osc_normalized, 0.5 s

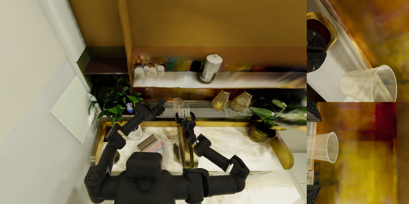R 569 -295 312, 100 8 1, 9 -100 0, 105. L 661 -131 230, 66 -41 -63, -62 -77 -16, 5. Camera -99 -36 1255, 63 -1 -77, -1 -100 0

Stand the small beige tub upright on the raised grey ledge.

[0.000, 0.000, 0.000, 0.000, 0.000, 0.000, -1.00, -0.003, -0.002, -0.013, 0.000, 0.000, 0.000, 1.00]
